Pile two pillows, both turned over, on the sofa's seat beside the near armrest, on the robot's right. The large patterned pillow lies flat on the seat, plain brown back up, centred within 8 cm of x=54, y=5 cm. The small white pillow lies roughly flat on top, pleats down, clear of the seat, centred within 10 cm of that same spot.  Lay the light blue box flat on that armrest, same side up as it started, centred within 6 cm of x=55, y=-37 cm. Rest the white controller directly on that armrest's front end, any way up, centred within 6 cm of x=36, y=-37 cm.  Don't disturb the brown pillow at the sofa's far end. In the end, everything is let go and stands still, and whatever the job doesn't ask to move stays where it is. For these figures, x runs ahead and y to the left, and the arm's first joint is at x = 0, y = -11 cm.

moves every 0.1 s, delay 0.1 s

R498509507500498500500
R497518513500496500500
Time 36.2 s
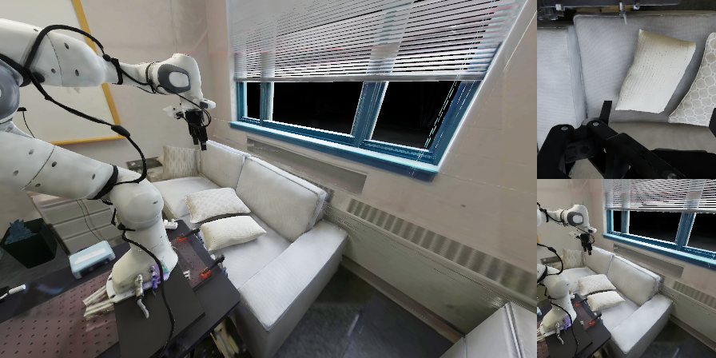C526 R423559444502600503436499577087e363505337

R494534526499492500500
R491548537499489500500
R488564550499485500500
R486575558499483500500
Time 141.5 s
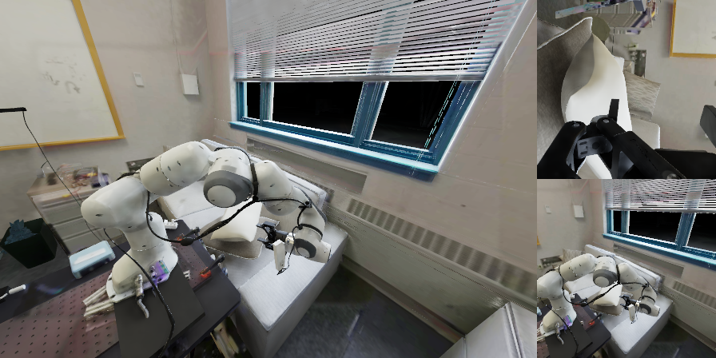C526 R490650413414522547483403515075e472548364

R433421522502464487500
R422436535509464488500
R414450544514466491500
R412460547517468493500
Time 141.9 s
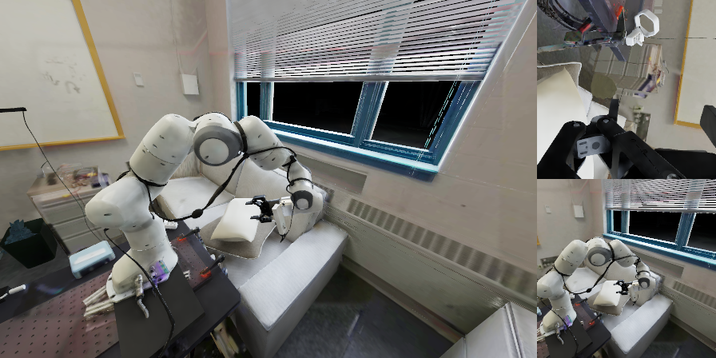C526 R473623424406533509467406502075e459525377

R414466547519470494500
R417470547520471493500
R418472545520471493500
R418473545520470493500
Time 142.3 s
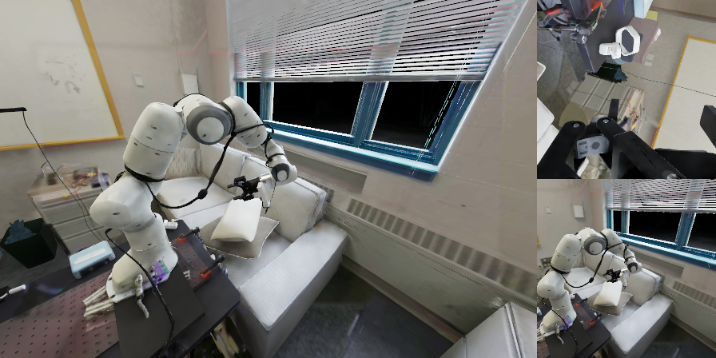C526 R451613439407535487468408479075e449515386

R413476540518469495500
R410479535516467496500
R405485525513466497500
R403491516510465497500
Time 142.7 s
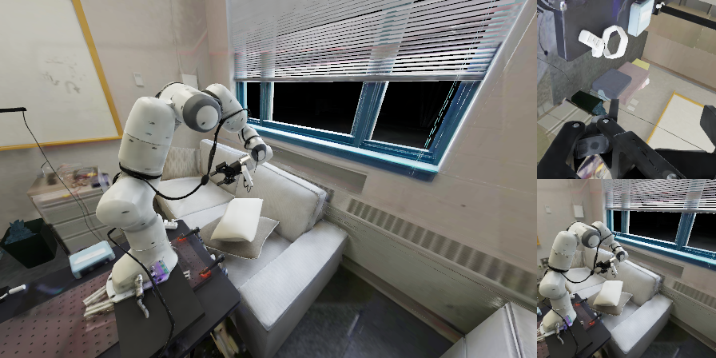C526 R422602455419542459478413455075e436509396

R403499501506464498500
R404504491503463498500
R406510478499464499500
R407514471495465499500
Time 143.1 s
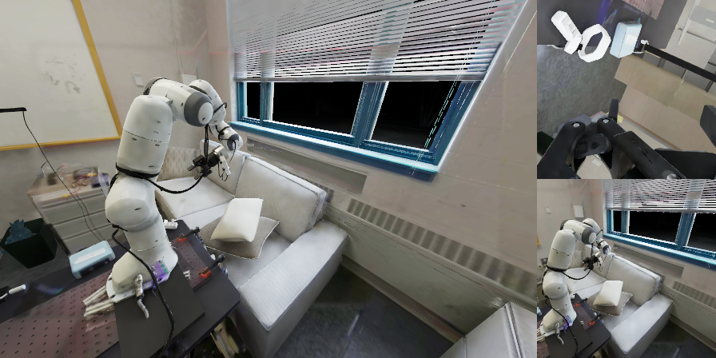C526 R396600456437544436494415448075e427508403

R410520463491467499500
R412523457487469499500
R414525454485470499500
R415526452484470499500
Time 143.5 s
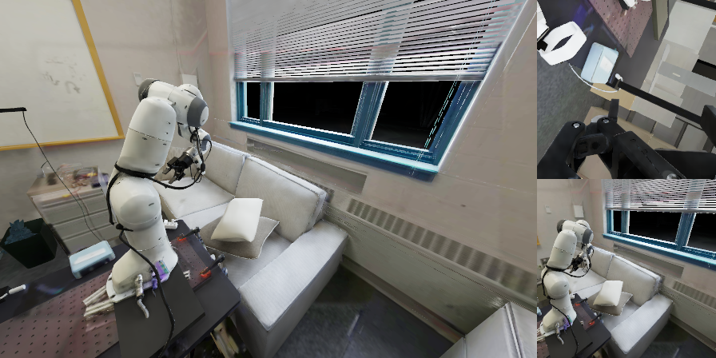C526 R367604447466539414509411456075e418511414

R416526452483470499500
R416524454482470499500
R418529456483472497500
R420534457485473496500
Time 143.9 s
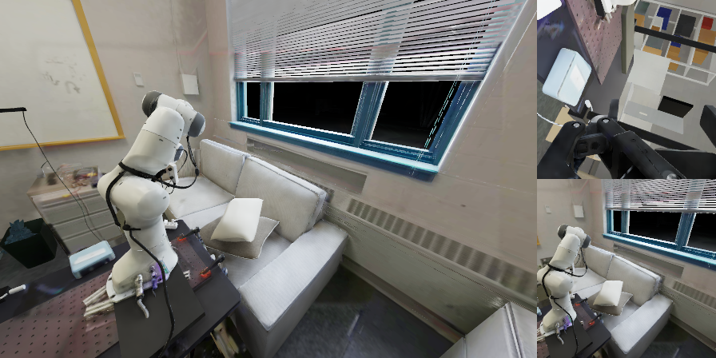C526 R342611431496525403517405475075e407523430

R427546457488476494500
R434556456491479492500
R443566456494482490500
R449572456496484488500
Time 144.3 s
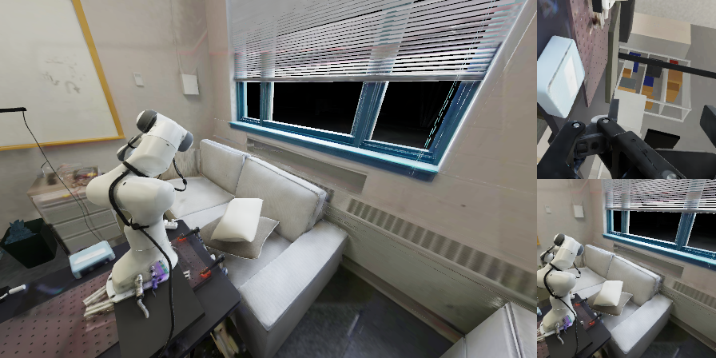C526 R320624416524515404514402489075e387542442

R457576461497484489500
R463578466497483490500
R474572476495482492500
R482565484494482494500
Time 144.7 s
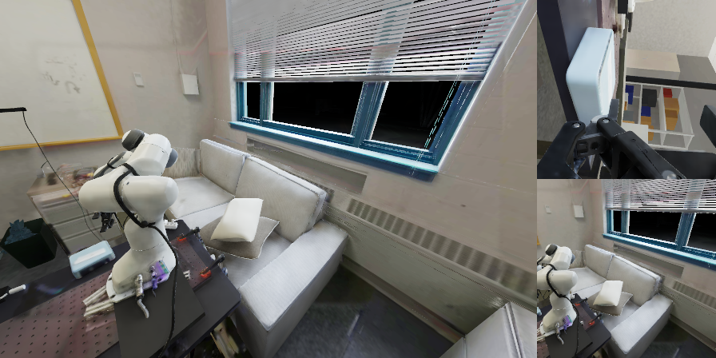C526 R308648401546508412503400493075e363566441

R487551492494486496500
R489539497494490498500
R491523502495495500500e472535476
R493511506496499502500e483518485
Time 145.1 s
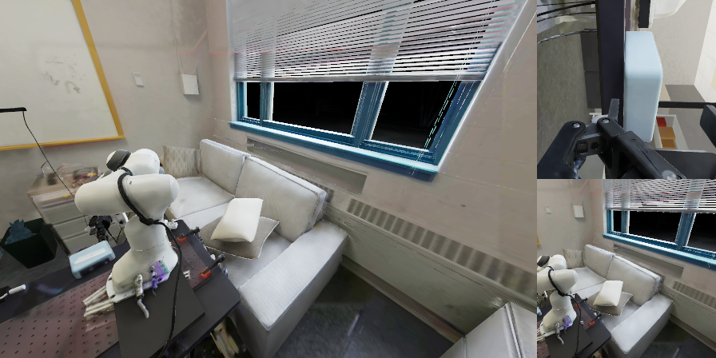C526 R307661397558501419497400497075e350583435

R494503507497501503500
R493497505497502504500
R493495502497502504500
R493495499497502504500
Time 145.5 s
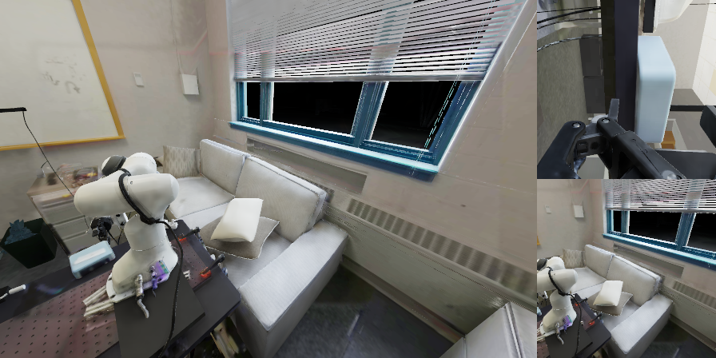C526 R306664399559500420497400498075e346587432

R495496497497501503500
R497497497
R499499498
hold
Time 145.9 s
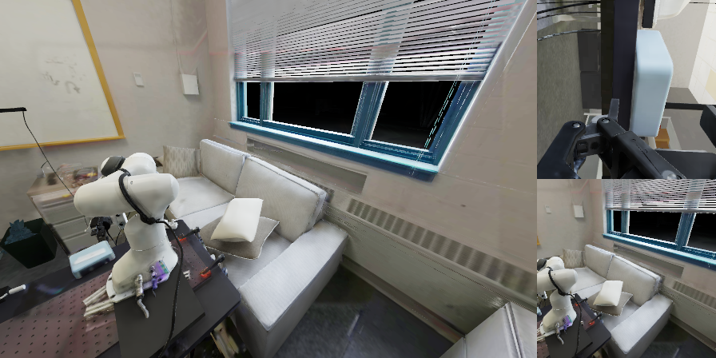C526 R305663399558500419500400500075e346587432

hold
R501498501
R501498501
R501498501
hold
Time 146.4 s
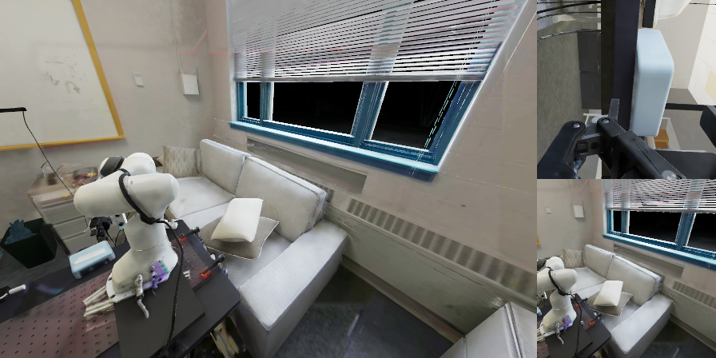C526 R305663399559500419500400500075e345587431

hold
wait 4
R505500493500498499500
R509500487500497500500
R515501478501494500500
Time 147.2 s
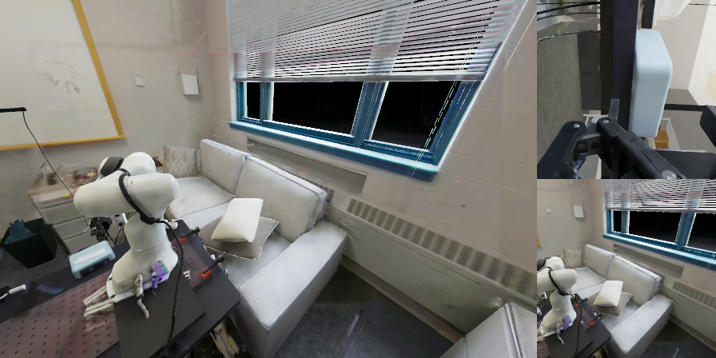C526 R305663398559499419500400501075e345587431

R519503472501492500500e495477500
R520504472502491501500e494475499
R519505474503491501500
R512504482503493502500
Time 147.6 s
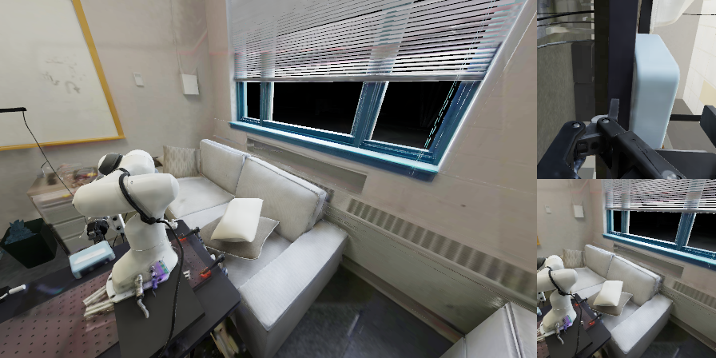C526 R310663391564496423498400503075e345584431

R507503491503496503500
R503504497503498503500
R501505501503499503500
R500506501503499503500
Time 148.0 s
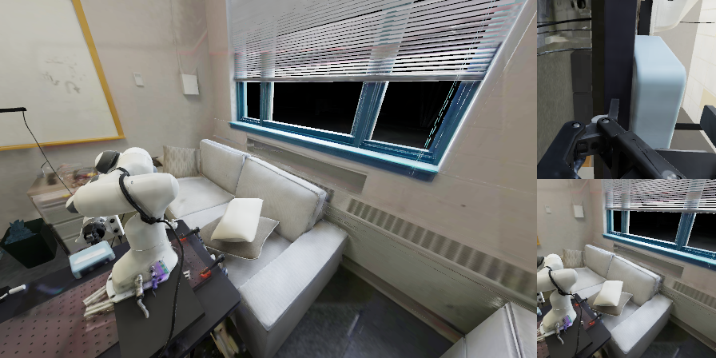C526 R312662387567496426497400502075e344580431

R499506500502499503500
R500505500502499502500
R500504500
R500503500
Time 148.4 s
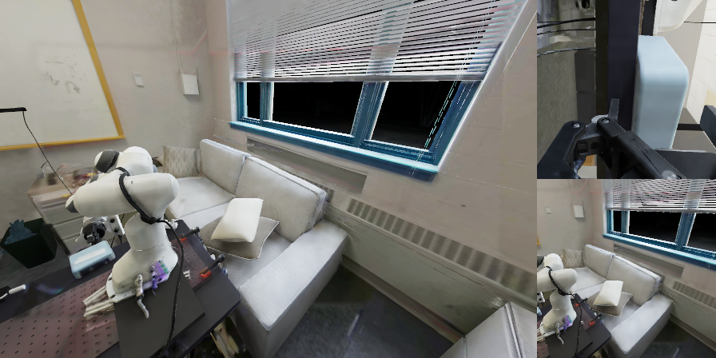C526 R312663387567499426499400501075e344579431

hold
hold
hold
R499500500500500500460
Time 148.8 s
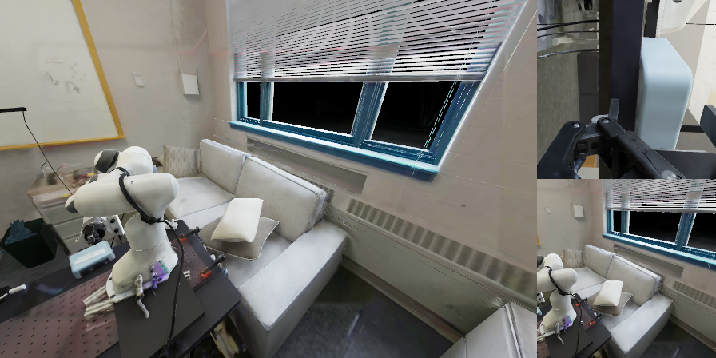C526 R313663388568500427499400500075e344579431

R499500500500500500460
R499500500500500500460
R499500500500500500460
R500498500499500500460
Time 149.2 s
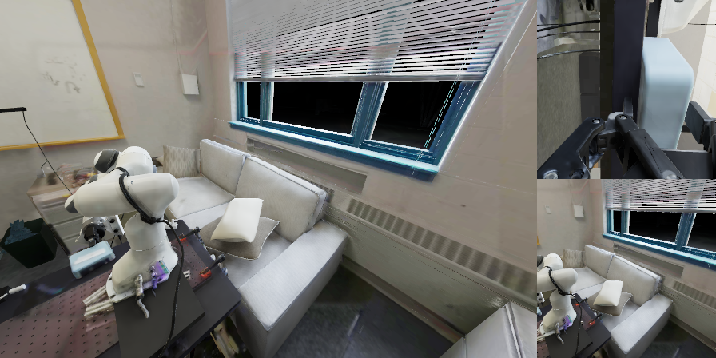C526 R312664388568501426500400499046e344579431

R501498499499500500460
R502499498499500499461
R502499498499500499461
R502499499499500499461
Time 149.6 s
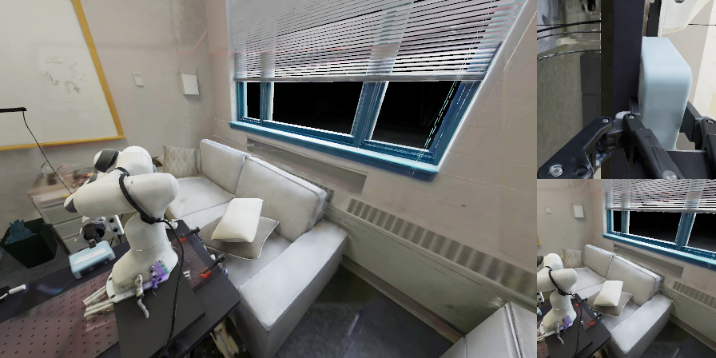C526 R312664388568501427500400499039e344578431

R501499499
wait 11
R500488501
R499476503
R499465505
R498454507
R498457507
R497464505
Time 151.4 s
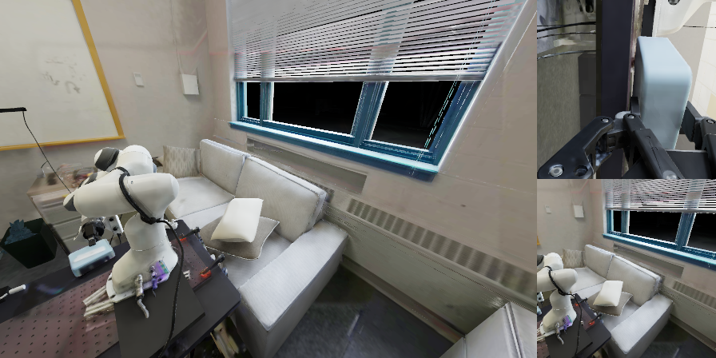C526 R312660388569501427501400500039e344577431

R497473503
R497479501
R497481500500502498490
R496482500500502498490
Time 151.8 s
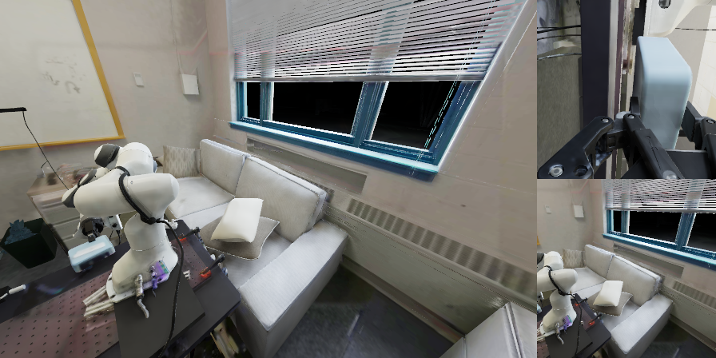C526 R312656389569501428501400500039e345573432

R496484501
R497487502
R499493502
R500498500
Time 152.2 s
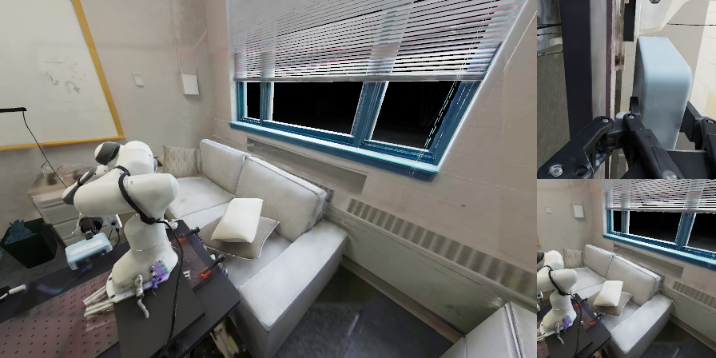C526 R311652390568500427500400500039e346571433

hold
R500503498
R500503499
R499503500
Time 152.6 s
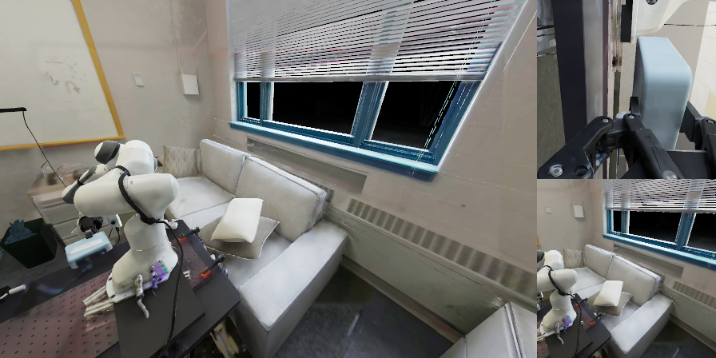C526 R312651390568500427500400499039e346570433

R498503500
R498503500
R498501505500505500490
R497498510500508500490
R496493520500516500490
R495489528501522501490
R495483539503529501490
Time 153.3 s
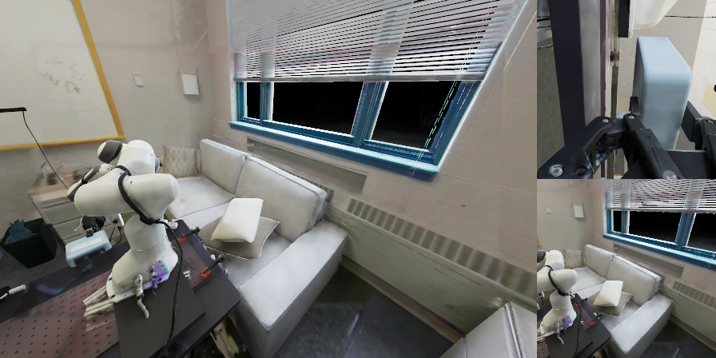C526 R311650392562499422499400501039e349570435

R496477546504534501490
R497472551504538500490
R497469553504541500490
R500469553504542500490
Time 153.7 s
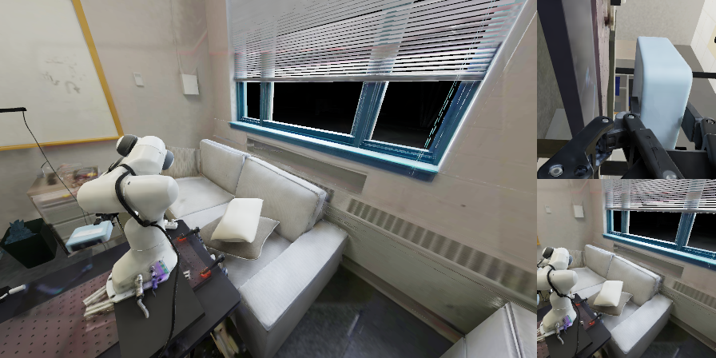C526 R308643408526500404500400500039e367562443

R502470552505542499490
R509471552505541499490
R515473552505541498490
R526475553506541498490
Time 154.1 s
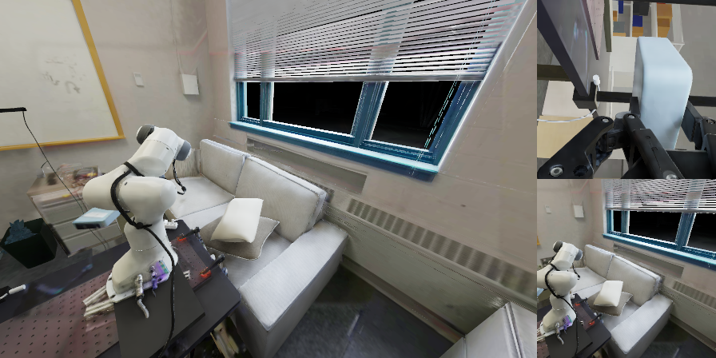C526 R308636425488501401499400499039e385552445

R535476555506542497490
R549479556506541497490
R561481557507540497490
R568483557507539497490
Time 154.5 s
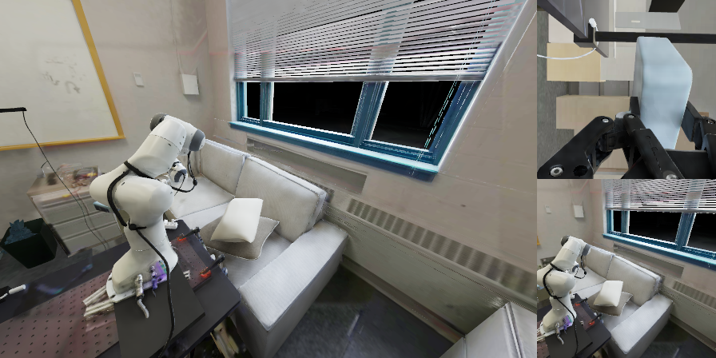C526 R318629444447503415495400499039e405539440

R570484557507538497490
R570485557507538497490
R569485557507537497490
R569485556507537496490
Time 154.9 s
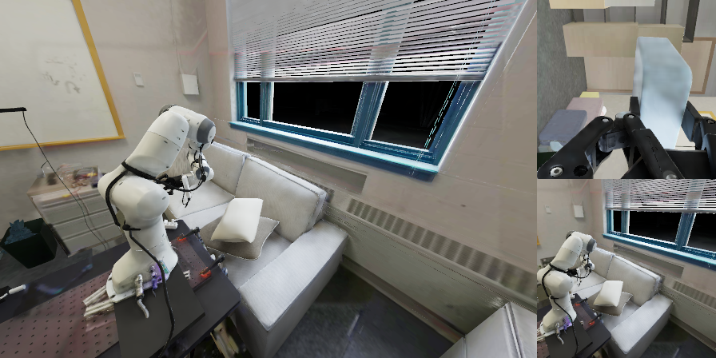C526 R343624466415507448491400501039e421527429

R571485555507537495490
R576487547506536495490e520469458
R581489540506536494490e518471458
R587492525505535494490
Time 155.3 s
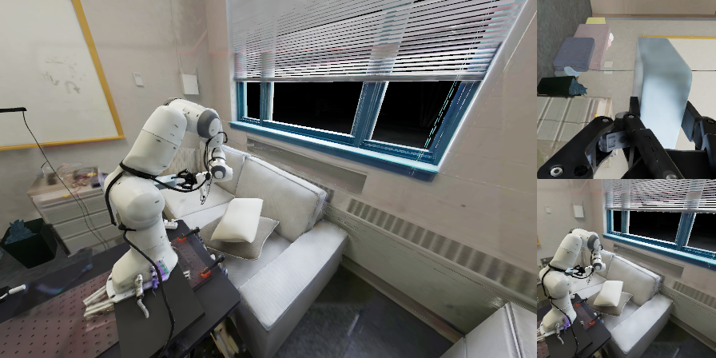C526 R363621481402510481489401503039e428521420

R592495514504534493490
R594497501503532493490
R594498493502530493490
R593499489502529493490
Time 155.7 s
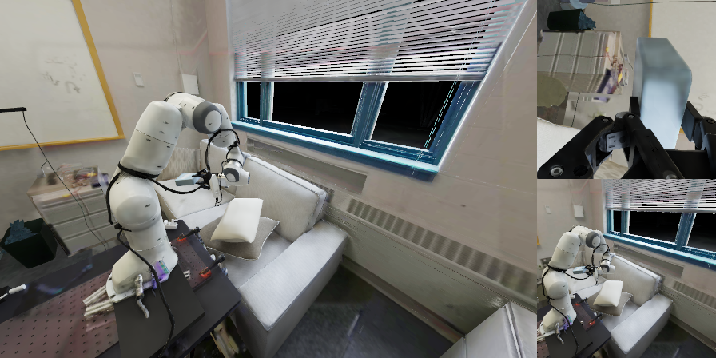C526 R392620486402514517487401508039e434515408

R592499488502528492490
R592499489501528492490
R593499490501528492490
R593499488501528492490
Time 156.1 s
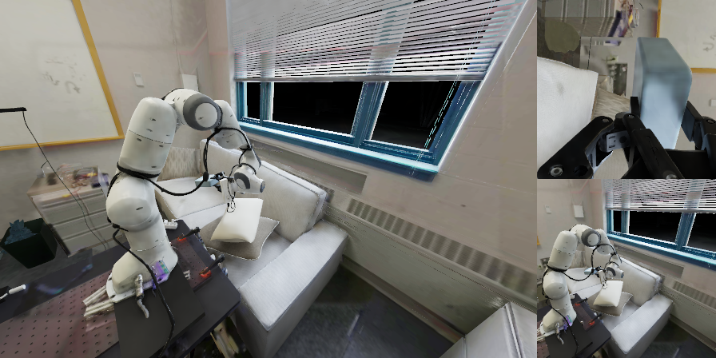C526 R425621483415519549486402515039e438511397

R593499486501527492490
R591501479500526492490
R590503472500525492490
R586506462500524493490
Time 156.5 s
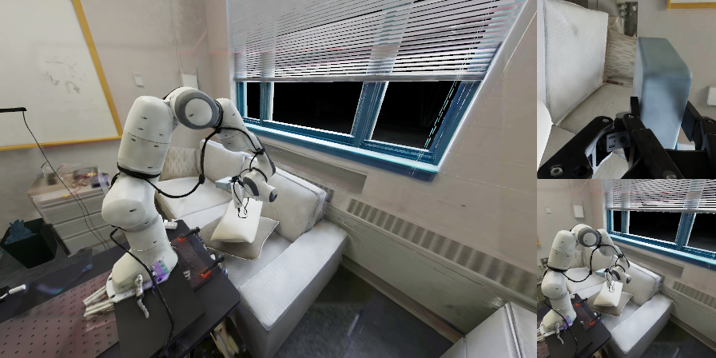C526 R454623477434523572488403521039e441510390

R582508454500522494490
R577510445500520494490
R574513441499519495490
R572515438499518495490
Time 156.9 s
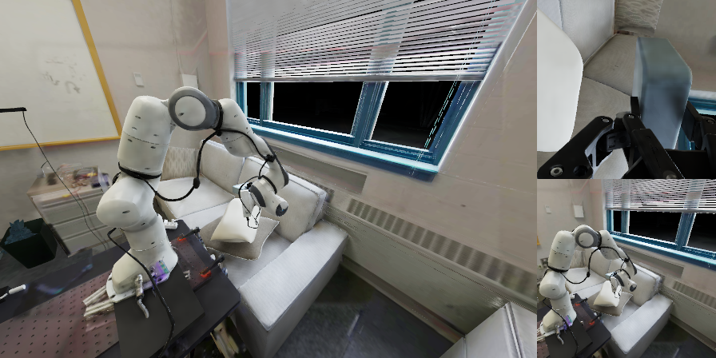C526 R475625464452526584491404525039e443510384

R571516438500517496490
R572517439500516496490
R574517440500516496490
R576516440501515496490
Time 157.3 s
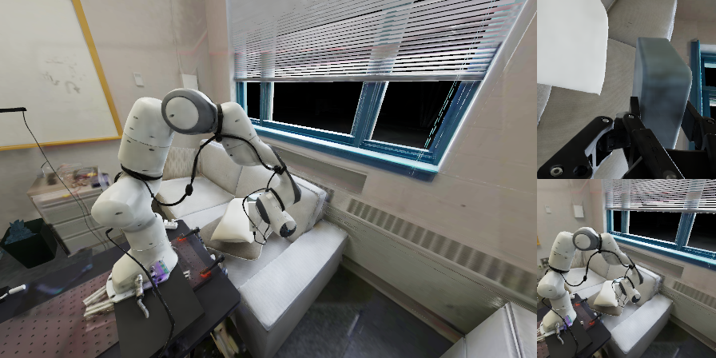C526 R496630443471529591496404529039e448512376

R576516440501515496490
R575519440501515496490
R575524440500515496490
R567541447500513497490
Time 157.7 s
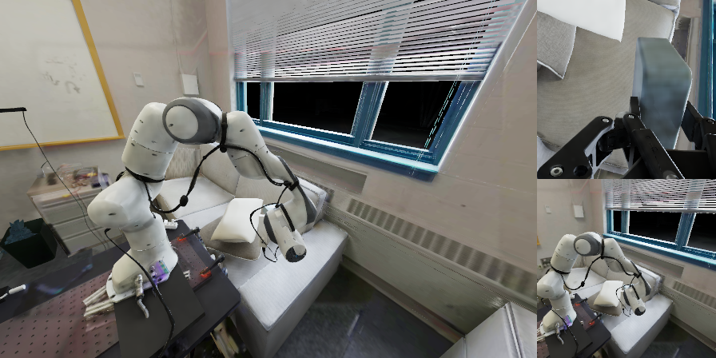C526 R517635424491531595500405531039e454518370

R559557454500512497490
R542578470500508498490
R528594483500505497490
R516604495500502497490
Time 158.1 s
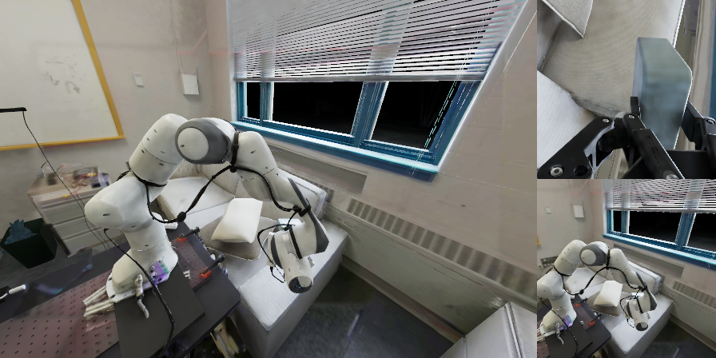C526 R532649409507531595506405530039e463530365

R510608502499501496490
R509607505500500496490
R509605505500501495490
R510598503500500495490
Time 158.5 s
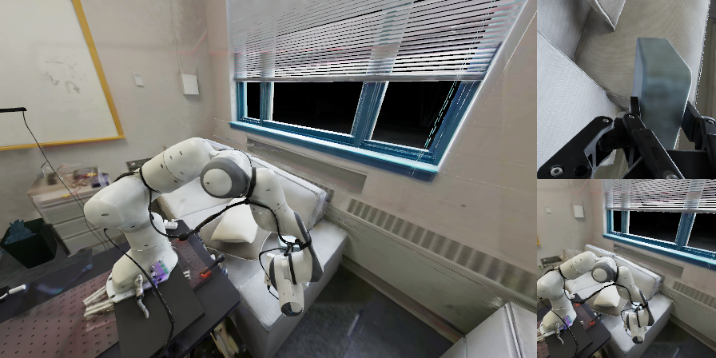C526 R533680409511531594509405530039e473552364

R510594502500500495490
R510581501500499495490
R510571501500499495490
R510556501500498495490
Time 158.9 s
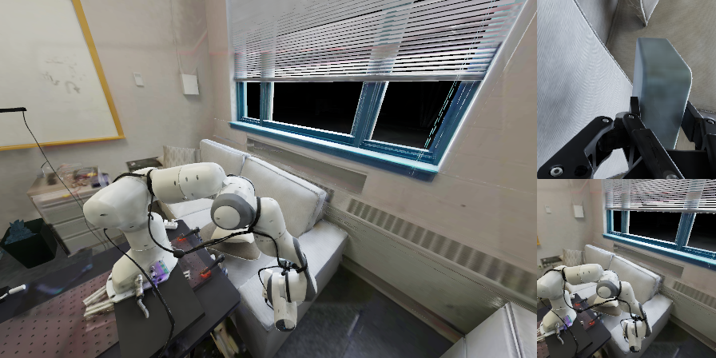C526 R533705409514531594510405530039e476575362

R509545502500498495490
R509529502500497495490
R508517502499497496490
R507508501499498496490
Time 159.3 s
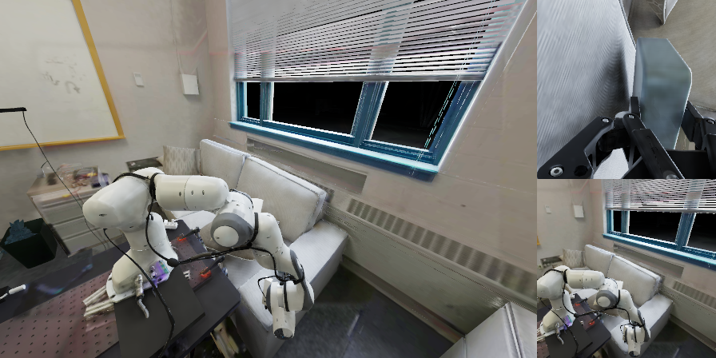C526 R534717409515530594508405529039e475589361

R504507500498498497490
R502506501498498498490
R501506501499498498490
R500506501499498498490
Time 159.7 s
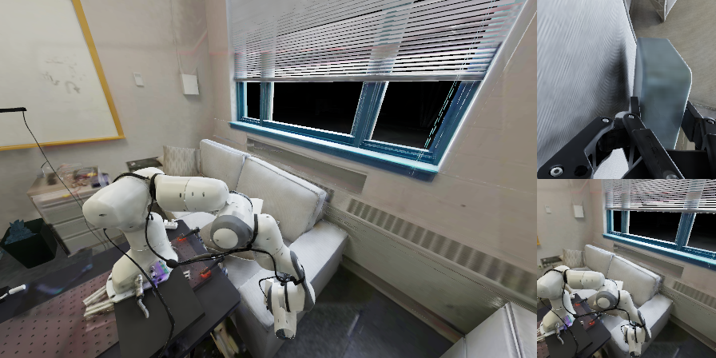C526 R535717409515530594507405529039e474590361

R498506500499498499490
R497506500
R496505499
R496505499
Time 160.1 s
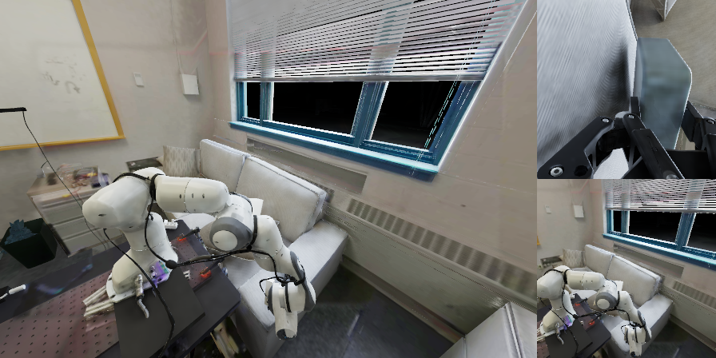C526 R536718409515530594506405529039e474591361

R496505500
R496504500
R496504500
R496504500
R496504500
R496504500
R497504500
R497504499
R497503499
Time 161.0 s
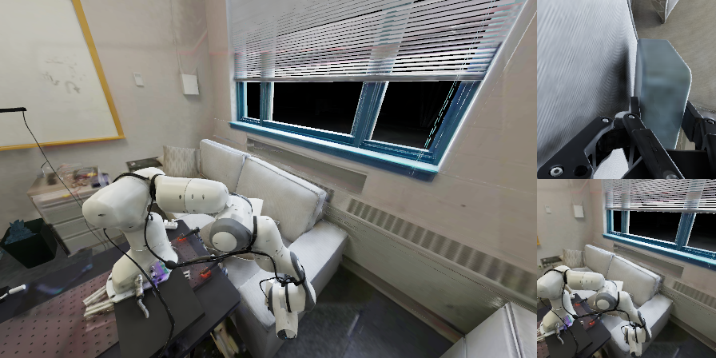C526 R536718410514530594505405529039e474592360

R498503499
R499502499
R499502499
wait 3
R500500500499500500526
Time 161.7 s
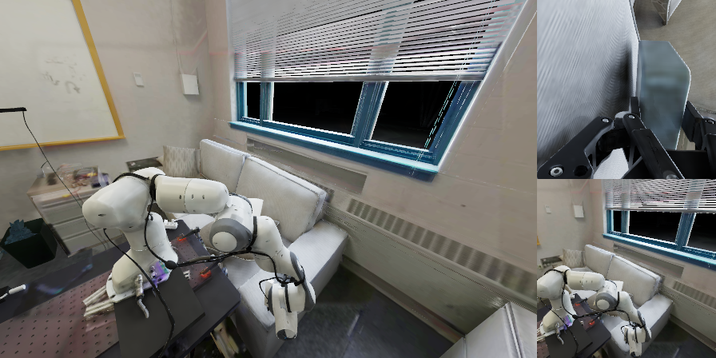C526 R535719409514530594505405530039e474592361

R500500500499500500526
R500500500499500500526
R501494502502500499519
R504488502504500499510
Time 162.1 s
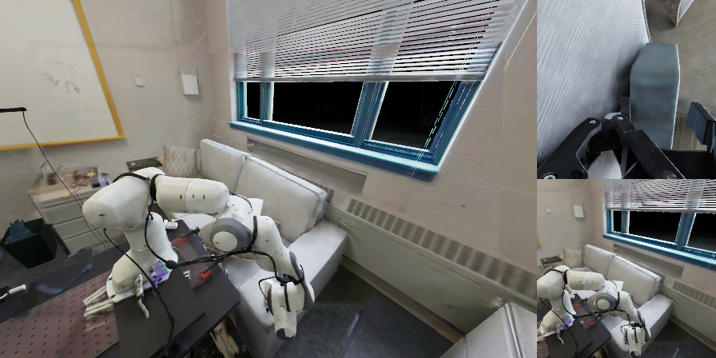C526 R534722409513534593506406533060e474592361

R504491499
R504491499
R504491499
R504491499
R504491499
R504492499
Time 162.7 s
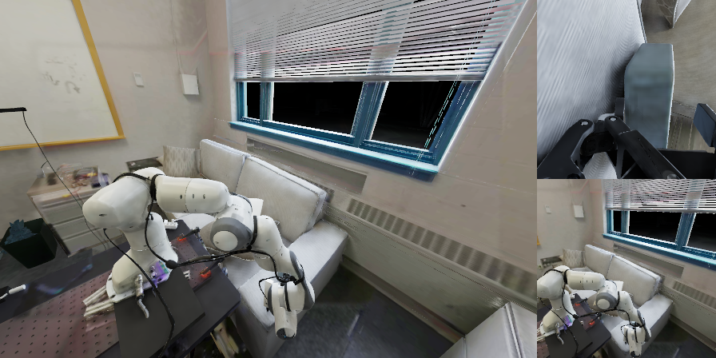C526 R534721409513533594506405532065e474592361

R504494500
R502495490498501500500
R500495480495501500500
R497491466491500501500
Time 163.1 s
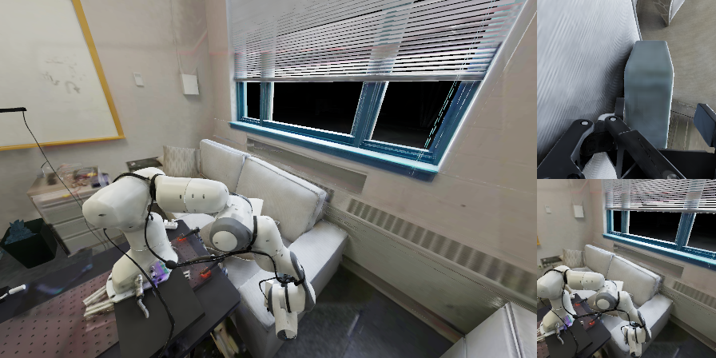C526 R535719408513532594505405531065e474591360

R493487455487500502500
R490470455484500502500
R487457459482500503500
R485455471483499503500
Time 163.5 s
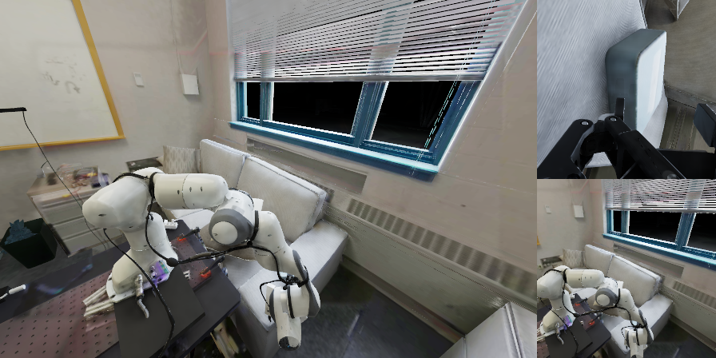C526 R536714396515539591506408539065e475582359

R483458482484498503500
R481475493488498503500
R481491500491498503500
R482503502493498503500
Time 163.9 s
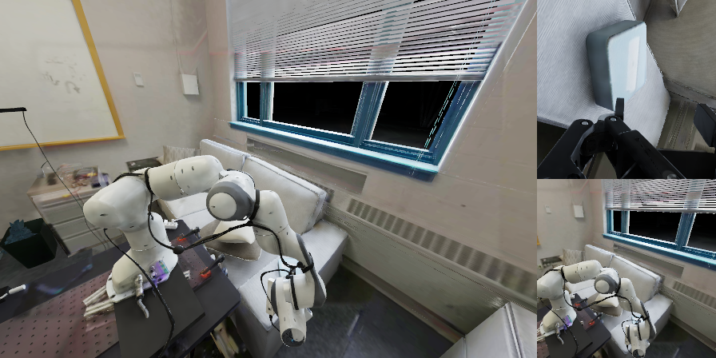C526 R536700389515548587507412547065e476565361

R484510501494498503500
R487512499494498502500
R490511498494498502500
R493508500495498501500
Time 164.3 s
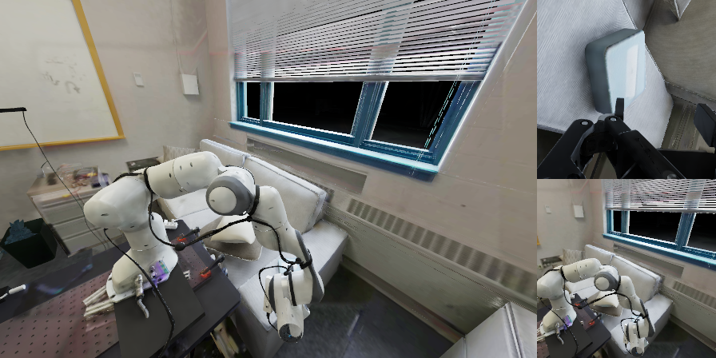C526 R533700389514550585508413549065e475562362

R497504501497498500500
hold
hold
hold
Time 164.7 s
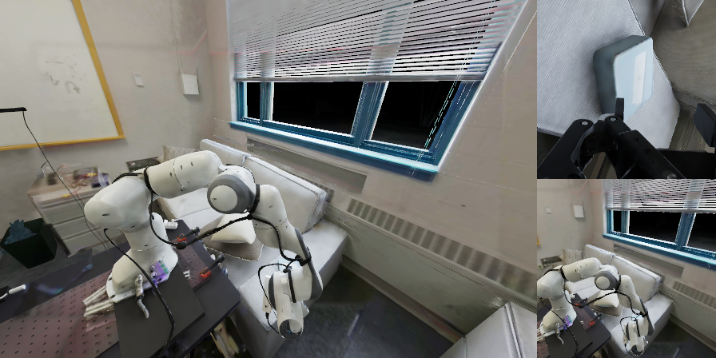C526 R532702390512553584508415553065e475562363

hold
hold
hold
hold
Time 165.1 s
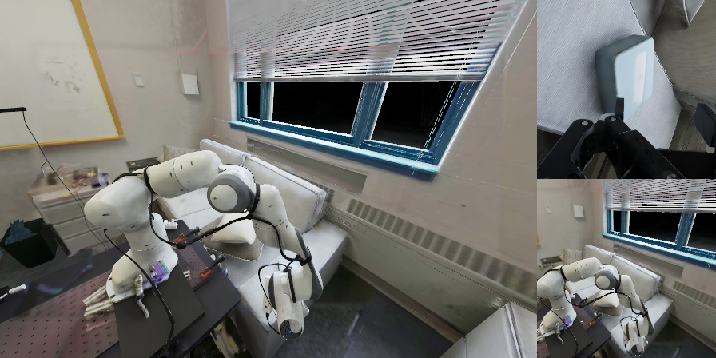C526 R532702389512553584508416553065e475561363

hold
R499490502499498500496
R497480503497495500500
R495460507493490501500
R493444509489486501500
R490424513485482502500
